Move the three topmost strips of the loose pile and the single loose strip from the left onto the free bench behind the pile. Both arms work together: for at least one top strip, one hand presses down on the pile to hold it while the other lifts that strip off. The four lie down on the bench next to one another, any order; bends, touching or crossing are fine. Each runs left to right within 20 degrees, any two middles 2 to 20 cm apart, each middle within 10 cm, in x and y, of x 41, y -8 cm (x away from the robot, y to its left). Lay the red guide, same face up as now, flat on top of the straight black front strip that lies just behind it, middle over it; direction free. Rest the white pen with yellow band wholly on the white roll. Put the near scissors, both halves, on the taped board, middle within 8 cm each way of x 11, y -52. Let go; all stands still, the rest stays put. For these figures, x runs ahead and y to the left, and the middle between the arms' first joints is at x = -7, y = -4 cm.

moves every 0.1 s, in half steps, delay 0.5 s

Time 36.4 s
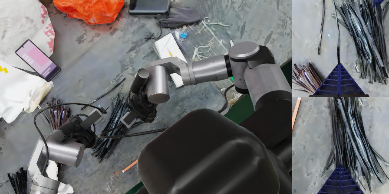C580 R488791277469588464424500565000e569700304 L449782273514593534565517426003e431697189

R499458502501496498500e496474523 L485510571508518509498
R495470503e494480519 L486508541503510505498
R481470494510490495518 L494520526502508504498
R473464482513484490518 L493532523502508504498e503488537
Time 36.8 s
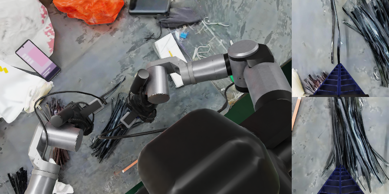C580 R488791277469588464424500565003e568699305 L446783284513593536556523420003e432697198

R464460477511484496510 L496528520500506503498e500482537
R475486486512486495514 L489518507
R476502485512486492513 L498514499
R475504486511488493507 L503512497
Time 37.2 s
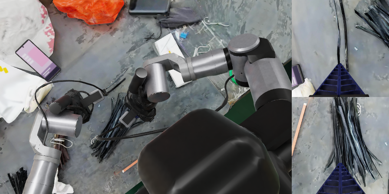C580 R488785277474590466422501563010e565696308 L444785295512592538547529416003e434697207

R481504494510490495500 L501512498e492486512
R485504496507492495500 L503512497e490480512
R491502498505494497500 L493506496
R493502499505496497500 L495504496
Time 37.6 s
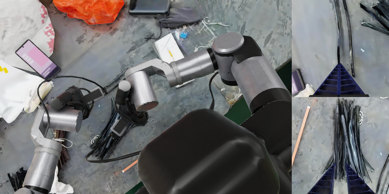C580 R482780272481594471415500553031e555694307 L443789298512592538544530415003e435695212

R493504499505496497500 L497502497
R490502497504496498500 L497502497e489484507
R491504498504496498500 Le488480508
R491504498504494498500 L493500496
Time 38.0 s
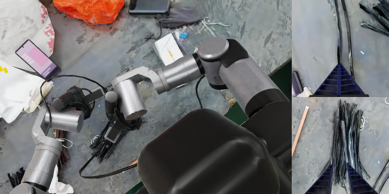C580 R478781271486596475412500548032e547694304 L444791298512592538544530415003e434693214

R496502499 L498502496500500500514
L500502497500500500512
L501500498500500500509
hold
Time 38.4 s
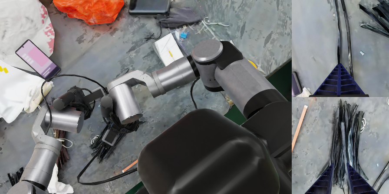C580 R477782270488597477411500546032e544694303 L443791298512592538544530415002e434692214

hold
hold
hold
hold
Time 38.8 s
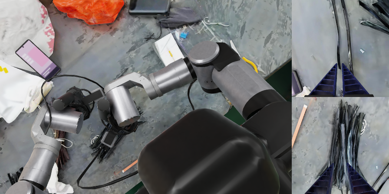C580 R476782270489597478410500544032e542694302 L443791297512592538544530415013e433692215

hold
hold
R500520500 L495474496
R500542500 L491448489500498500500
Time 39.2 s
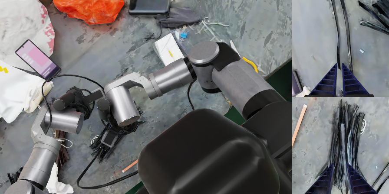C580 R476782270489597478410500544032e542694301 L443791297512592538544530415013e432690214

R504540498 L484440476502494501506
R503526500 L484444463501490498506
R498520499 L483452455501490498500
R500512497498500499468 L482460450500488500507
R503504497498500499468 L481466442500486500507
R504502498500502500481 L480470441500486500500
R504502498 L480470441500486500505
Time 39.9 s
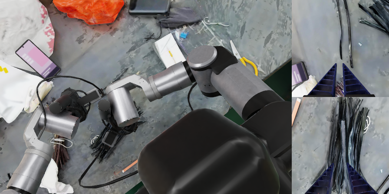C580 R476789270489597478410499544032e541696299 L440780292510592539548530418018e426685208

R504502498e495492506 L478470442500486500505
Re492490506 L477470441500486500500
R502492501 L479472448500488500500
R502484501 L482476456500490500500
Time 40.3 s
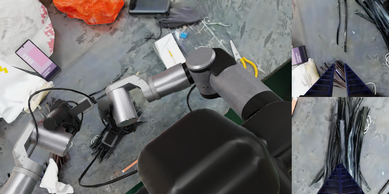C580 R476790270489597478411499545002e541696299 L435773281505592540556530423025e420679196

R497482500 L487482466500492500500
R496482499 L489486473500494500500
R496486499 L493488478500494500500
R497490500 L493490484
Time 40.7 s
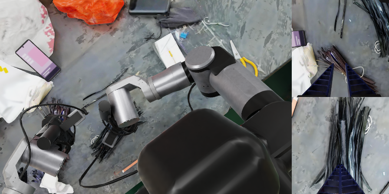C580 R476790270489597478410500545001e541695300 L430767269501592540564530429029e418673185

R497486500 L495492488500498500500
R497484500 L495494490501496498500
R496484499 L496494492
R497486497 L495496490
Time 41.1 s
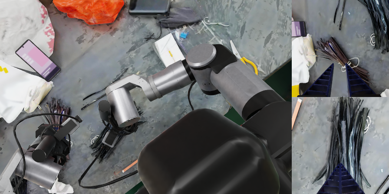C580 R477787270489597478410500544001e541694301 L427763263499592540568530433029e417669179

R498486499 L495494490500498500500
R498486499 L496496489
R497488500 L498496493500498500500
R496492499
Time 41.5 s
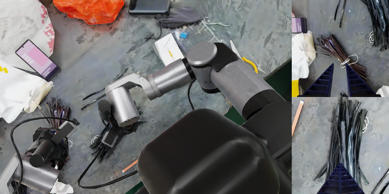C580 R477785270489597478410500544001e541693302 L426762261499592540569529434029e417667177

R496496499
hold
hold
hold
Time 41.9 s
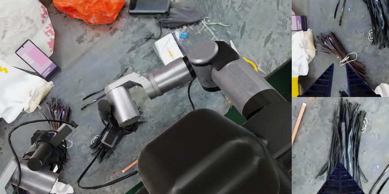C580 R477783270489597478410500544001e541692303 L426761259499592540570529435029e417665175

hold
hold
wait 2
R499500520502504501499
R496502539503508503499
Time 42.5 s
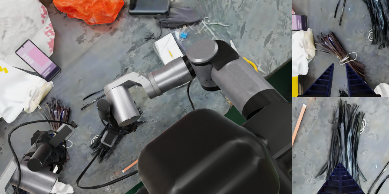C580 R476782270489597478411500545001e541692303 L426761259499592540570529435029e417665175

R492502559505514504499
R491502569505516507499
R492502574506518508499
R495502546505512504499
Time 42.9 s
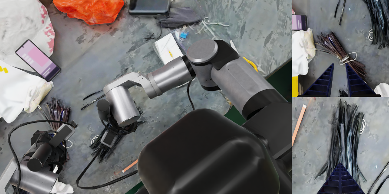C580 R476782271488597479411499545001e542692304 L426761259499592540570529435029e417665175

R494502545503510505499
R491502560505514507499
R494504579506518505499
R494502550503512505499
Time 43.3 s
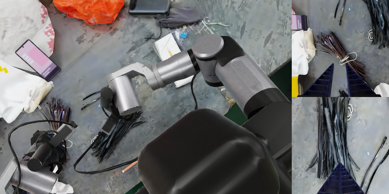C580 R474783284482597484416493554001e545690306 L426761259499592540570529435029e417665175

R496502551503512505499
R492504562505514507499
R492502577506518505499
R497502550503512503499
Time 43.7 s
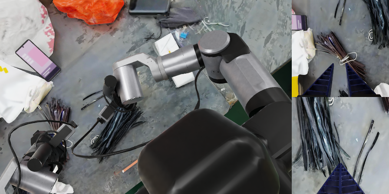C580 R473783294478597488421489560001e548690308 L426761259499592540570529435029e417665175

R494502550503512505499
R492504556505514507499
R496506560506514505499
R497504547505510504499
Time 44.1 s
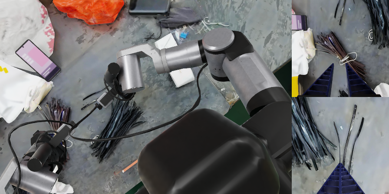C580 R471784308472596494429483568001e549689309 L426761259499592540570529435029e417665175

R498502527502506501499
R499510517500504503499e499512492
R494516513500504503499e498516487
R500520513
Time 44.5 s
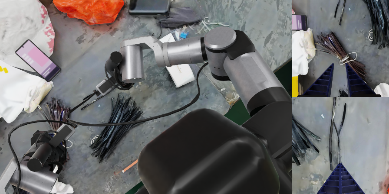C580 R470784318468595500436478573001e550689310 L426761259499592540570529435029e417665175

R498514512502504501499
R499512510
R500508503
R500510500
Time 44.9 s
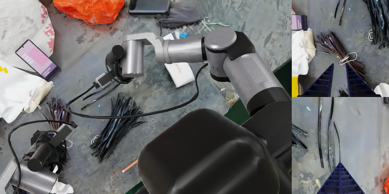C580 R470786323467594502439477576001e550690309 L426761259499592540570529435029e417665175

R498514499
R500518497
R503512497
R503506497
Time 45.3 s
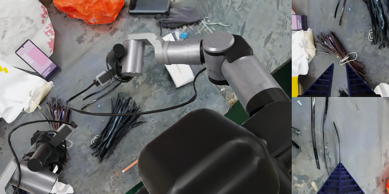C580 R469788325466594504440476576001e549691307 L426761259499592540570529435029e417665175

R501502498500500500514
R500502497500500500513
R500502497500500500509
hold
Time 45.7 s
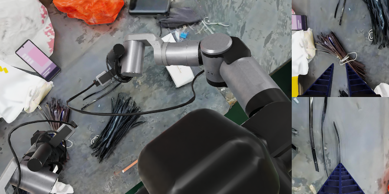C580 R469790325466594504440476576001e548692306 L426761259499592540570529435029e417665175

hold
hold
hold
hold
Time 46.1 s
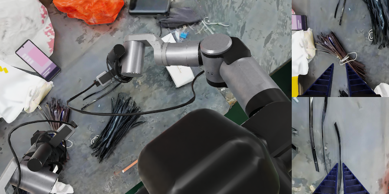C580 R469790325466594504440475576013e548692306 L426761259499592540570529435029e417665175

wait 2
R501472493498498499500
R500444487
R499446467495488496518
R499462442492480494518
R503472437494480492510
R505484439494480492520
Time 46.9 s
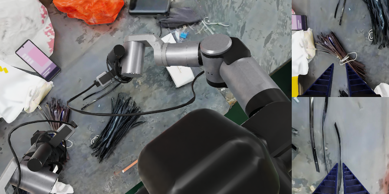C580 R470789324467594503440477576013e548691307 L426761259499592540570529435029e417665175

R504494433494480492519
R504498427492478491511
R501496449495484493500
R501500456497486495500
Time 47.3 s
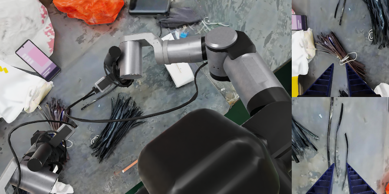C580 R470781314471596496431483571030e549689309 L426761259499592540570529435029e417665175

R505506451495484493500
R503506447495484493500
R504504464497488495500
R503502471497490495500
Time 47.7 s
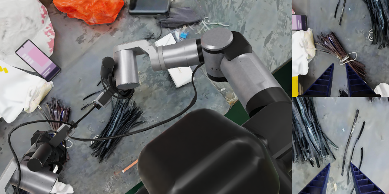C580 R471780301478597487422490561048e547689308 L426761259499592540570529435029e417665175

R501502483498494496500
R499502486
R502504488500496497500
R502502486498494496500
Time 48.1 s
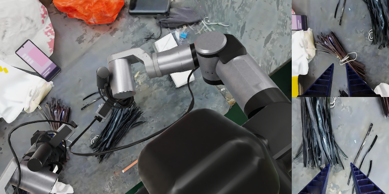C580 R472781291483597482415495552048e544689306 L426761259499592540570529435029e417665175

R502502488
R501502490498496499500e490488502
R502504488e489488504
R501502498501496498500
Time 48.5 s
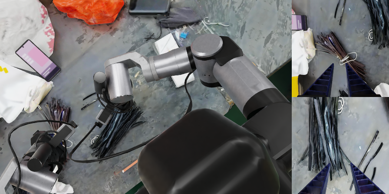C580 R472782287486597480413498549048e542690305 L426761259499592540570529435029e417665175

hold
hold
hold
hold
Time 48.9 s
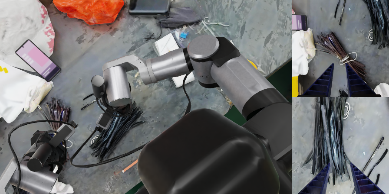C580 R472782283488597478412499547048e540689304 L426761259499592540570529435029e417665175

R500520503
R499540502
R503544500
R504534501
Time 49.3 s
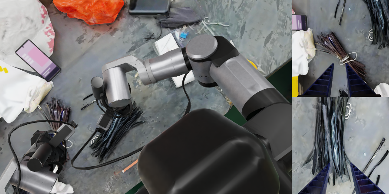C580 R472782283489597478411500546048e539689304 L426761259499592540570529435029e417665175

R502518501500502500460
R500506500500502500460
R499502502500500500464
R500502500500500500484
hold
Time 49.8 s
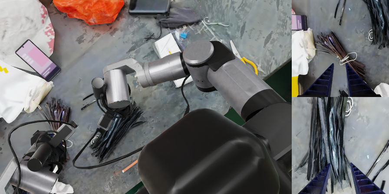C580 R472790284489597478411500546048e538691302 L426761259499592540570529435029e417665175

hold
hold
hold
hold
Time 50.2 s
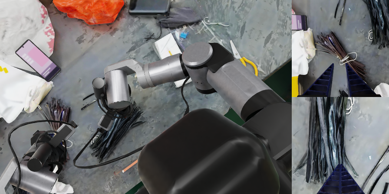C580 R472790284489597478411500546000e538692301 L426761259499592540570529435029e417665175

hold
R500482500
R500466500
R497458503e499470526
R496458502e499468526
R499476504
R499492502
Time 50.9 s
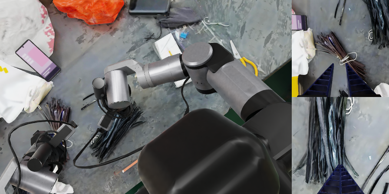C580 R473790283489597478411500546000e538691302 L426761259499592540570529435029e417665175

hold
hold
hold
hold
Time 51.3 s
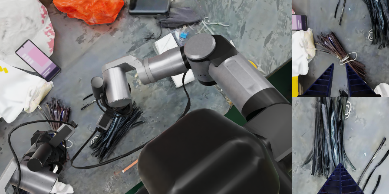C580 R472782283489597478411500546000e538687305 L426761259499592540570529435029e417665175

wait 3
R500508500
R500514500
R501516498
R501514498
R501516498
R501516498
R501510498500500500540
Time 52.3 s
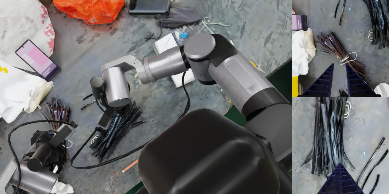C580 R472783284489597479411500546000e538687305 L426761259499592540570529435029e417665175

R500504500500500500540e496494502
R498502499500500500540e496492502
R499500502500500500521
R500500500500500500508
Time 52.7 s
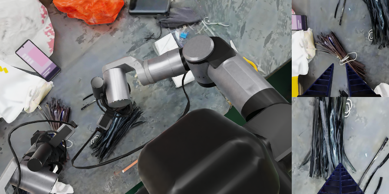C580 R472786284489597479411500546000e538688304 L426761259499592540570529435029e417665175

hold
hold
hold
hold
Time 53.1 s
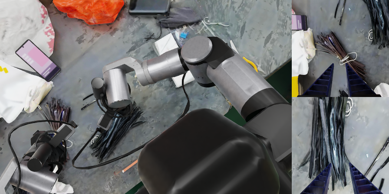C580 R472787284489597478411500546049e537688304 L426761259499592540570529435029e417665175

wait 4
R504500514500500500490
R509500529500500500490
R512502547500500500474
R511502546500498500479
R512502542500500500488
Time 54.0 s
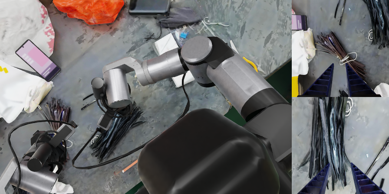C580 R472787284489597479411500546050e537687304 L426761259498592540570529435029e417665175

R510502532
R508502528
R504500517e499488507
R504504514e496488507
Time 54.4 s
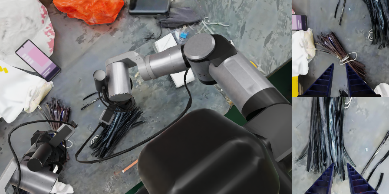C580 R474787290489597478410500544023e539687306 L426761259498592540570529435029e417665175

R506506518
R507508519
R506506518501498498500
R504506517
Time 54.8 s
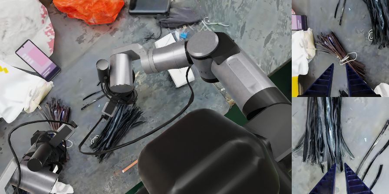C580 R476787295489597477411500545021e540686307 L426761259498592540570529435029e417665175

R502504510
R501502508
R502502507
R502502507
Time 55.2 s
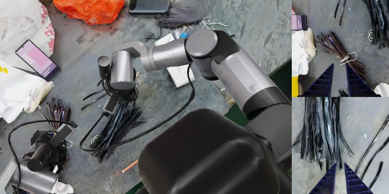C580 R477788298490597478410500544021e539685307 L426761259498592540570529435029e417665175

R502500507e508508499
R500500506e510510501
hold
hold
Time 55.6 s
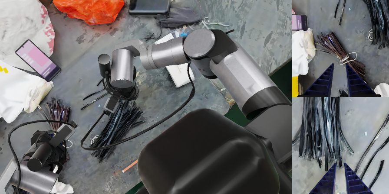C580 R477789298490597478410501544021e539684308 L426761259498592540570529435029e417665175

R500500506
hold
Re508508499
R500504500
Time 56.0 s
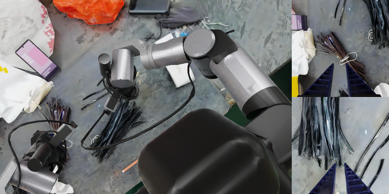C580 R477789298490597478410501544021e539683308 L426761259498592540570529435029e417665175

R498508496
R498512493
R498512490
R499508492499500502479
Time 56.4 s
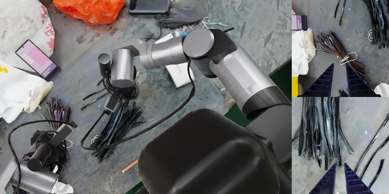C580 R477789299490597478410500544021e538683308 L426761259498592540570529435029e417665175

R500504494499500502479
R498502496499500502491
R501502496500500500495
R503502497498500499495
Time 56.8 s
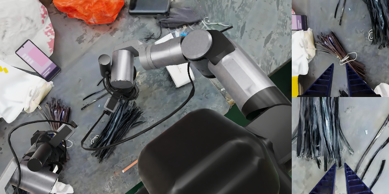C580 R477791299490597479410500544021e537683307 L426761259498592540570529435029e417665175

R503500497498498499495
hold
hold
R500492500
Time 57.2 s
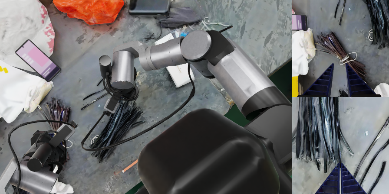C580 R476791298489597479410500544005e537683307 L426761259498592540570529435029e417665175

R500482500
R499462502
R497448500
R494454500
